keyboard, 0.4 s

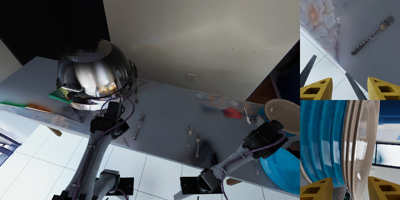R 800 752 429, 83 25 49, 22 -97 13, 35. L -131 660 338, 5 91 40, 79 -29 54, 36. Camera 850, 2 77 63, 100 -3 0

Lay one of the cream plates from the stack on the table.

R> d3 f1 w1 x8
